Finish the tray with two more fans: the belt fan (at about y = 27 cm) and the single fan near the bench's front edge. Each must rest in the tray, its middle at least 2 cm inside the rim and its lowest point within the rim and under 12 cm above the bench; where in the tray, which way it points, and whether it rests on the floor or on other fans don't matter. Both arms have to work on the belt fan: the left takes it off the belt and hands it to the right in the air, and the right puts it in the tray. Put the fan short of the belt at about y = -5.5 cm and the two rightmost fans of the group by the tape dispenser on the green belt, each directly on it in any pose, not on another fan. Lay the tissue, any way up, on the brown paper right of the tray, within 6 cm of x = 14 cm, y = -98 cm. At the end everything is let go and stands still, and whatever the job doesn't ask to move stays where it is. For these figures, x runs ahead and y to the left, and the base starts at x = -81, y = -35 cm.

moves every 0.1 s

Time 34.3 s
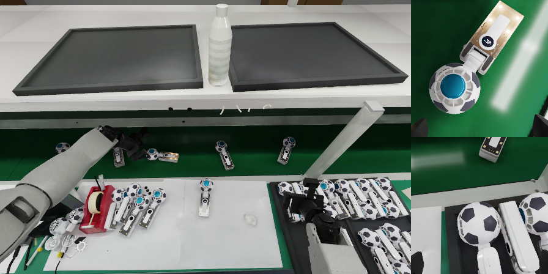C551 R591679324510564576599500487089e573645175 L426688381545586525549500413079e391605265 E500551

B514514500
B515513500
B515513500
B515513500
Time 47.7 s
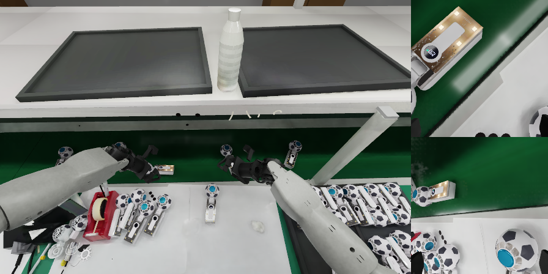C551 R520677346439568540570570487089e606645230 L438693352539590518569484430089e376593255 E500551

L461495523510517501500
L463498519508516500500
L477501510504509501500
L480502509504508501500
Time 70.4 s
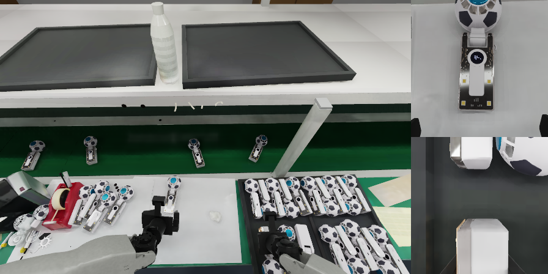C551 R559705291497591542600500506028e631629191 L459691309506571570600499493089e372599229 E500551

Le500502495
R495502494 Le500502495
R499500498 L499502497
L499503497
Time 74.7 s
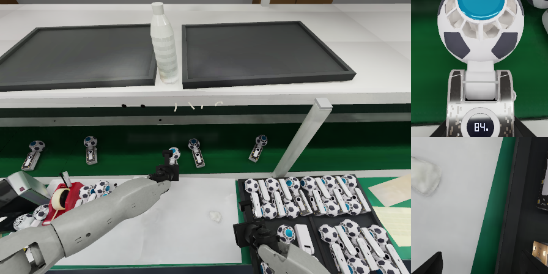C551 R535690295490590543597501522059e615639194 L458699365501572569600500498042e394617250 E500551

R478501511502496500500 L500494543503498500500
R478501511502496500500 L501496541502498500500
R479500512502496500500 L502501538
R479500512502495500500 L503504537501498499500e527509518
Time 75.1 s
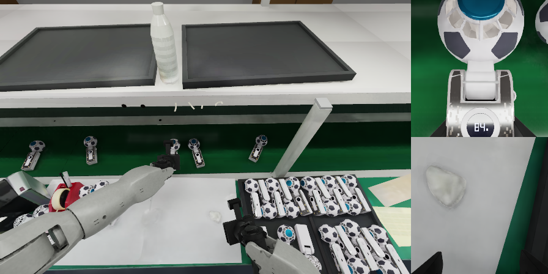C551 R526691298487589543596500528059e610642199 L456700380499572570600500501042e402620257 E500551

R479500511502496500500 L503511528e526511513
R483500510502497500500 L504517517
R486499509501497500500e495503514 L505519508
R492499506e499501511 L503509505
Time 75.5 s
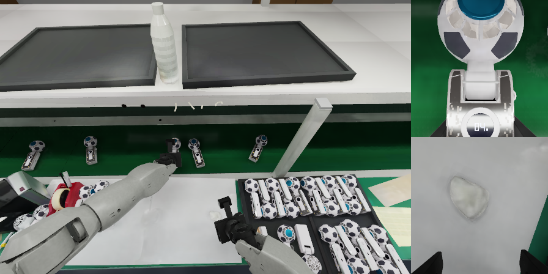C551 R518692299484589543594501533059e608644203 L457707385499572569600500502042e410623261 E500551

R495498508 L502504506
R496499507502500500500 L502504506
R495500505 L501506505
R494499504501499500500 L503505504
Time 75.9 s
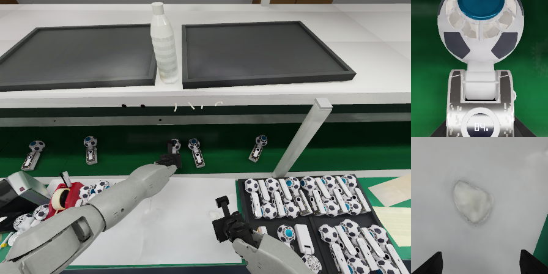C551 R517693301484589544594500534059e607644206 L456711386498572569600500502042e412624262 E500551

R494498506e499500508 L503504504
R495498506501499500500e500500509 L503503504
R496498507 L502503503
R497498506501499500500 L502503503
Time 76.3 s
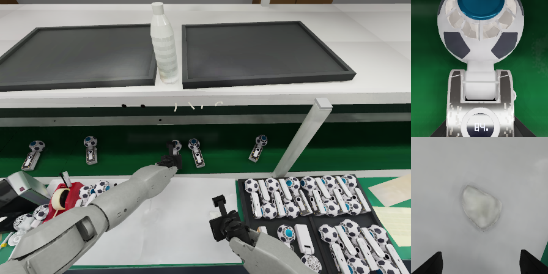C551 R515692301483588544593500536059e607644208 L457713386499572570600500502042e414625262 E500551

R499499504 L502501503
R500498503 L501500502
R500498503
R500498502
R500498503
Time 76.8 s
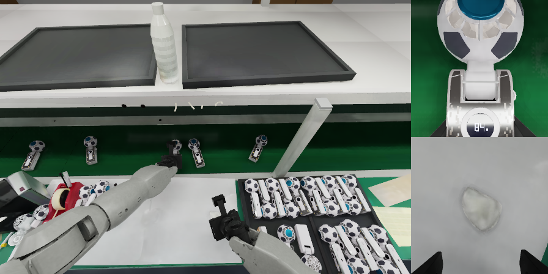C551 R514692302483588544593500536059e607644209 L457713387499571570600500502042e414625262 E500551

R500499502
hold
R500499501500500500517 L501499500500500500528
R500499501500500500517 L501499500500500500529
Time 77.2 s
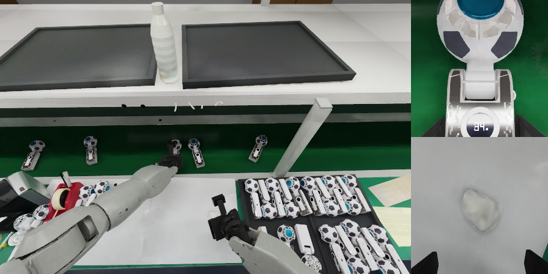C551 R514692302483588544593500536071e607644209 L457713387499571570600500502060e414625262 E500551

R500499501500500500510 L500499500500500500519
R500500500
hold
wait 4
L501491494
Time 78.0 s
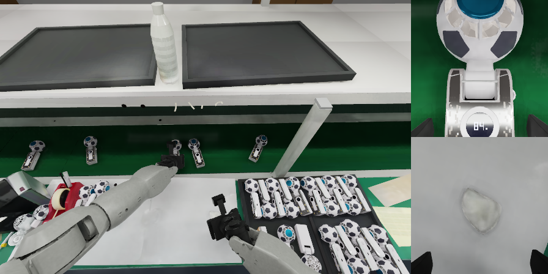C551 R514692302483588544593500536075e606644209 L458713387499571570600500502070e413624262 E500551

L501482489
L499474484
L494475479
L493475477
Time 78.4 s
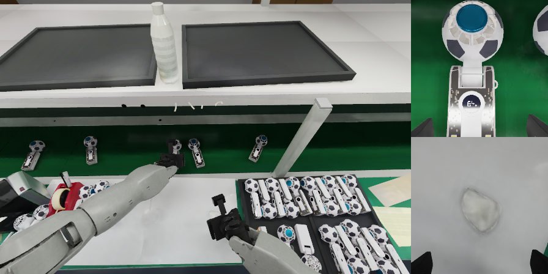C551 R514692302483588544593500536075e607644209 L459702381499571571600499502070e406622258 E500551

L494475477
Re505498505 L492477475500501501500
Re506498506 L488480473500502501500e474492476
R500500502500497500500 L481487470499503501500e473491473
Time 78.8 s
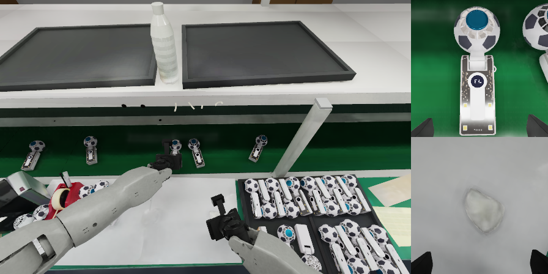C551 R513692302482588544593501537075e608644211 L457691373501570571600499500070e396618251 E500551

R501501503499493499500 L478493467499503501500
R500503503498489499500 L475499467499504501500
R501503506498487498500 L473501469499504501500
R502503507499486498500e527484542 L470502472500504501500
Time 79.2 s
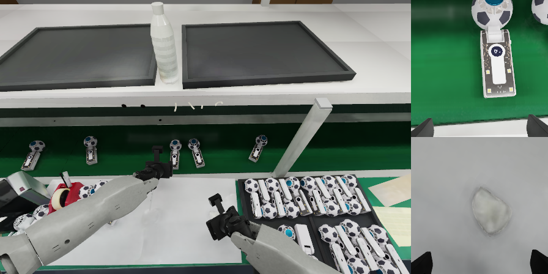C551 R512693302476590537586501551075e613641218 L448689362505571571600499494070e385612242 E500551

R503502508499487498500e528480547 L471502472500504501500
R504501510499486498500e527478549 L471503471499504501500
R505500514500486497500e523477548 L472503471499504501500
R505500514500486497500 L471503472500504501500
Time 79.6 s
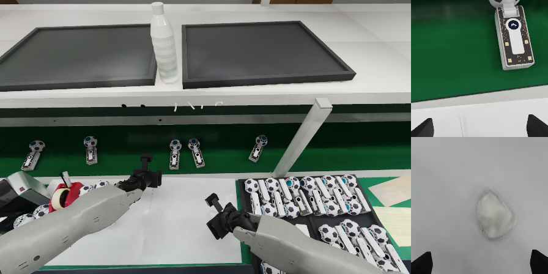C551 R511694303471591530574502567075e621635234 L439689351509571570599499488070e376604234 E500551

R503501511499485497500 L471503471500504501500
R504501511500487497500e514474546 L471503470499504501500
R503502510500487497500e513471548 L471502471499504501500e483479477
R502501510499486497500e511469550 L471502472500504502500e484479478
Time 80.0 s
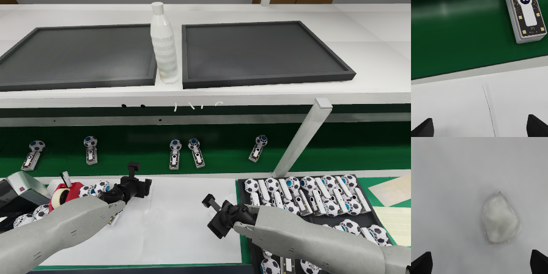C551 R511696303469592522561501579075e625627248 L429689342513570570598499482070e369596226 E500551

R504500514500484497500e509467551 L473505469500504501500
R503500516500483497500e506465551 L474506467499505501500
R504501515500483496500e503464551 L472503470499505501500
R503502515500483496500e499465549 L471501472500504501500
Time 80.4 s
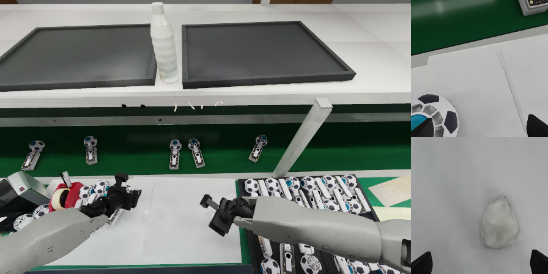C551 R511698305468594515546502589075e626618261 L420690331518570569597499476070e364586220 E500551

R502502515500482496500e496467546 L471501473500504501500
R502502515500482495500e493470543 L472502471499504501500
R500502515501482496500e490474538 L472502470499504502500
R498503515501484496500e487479532 L473502471500504502500
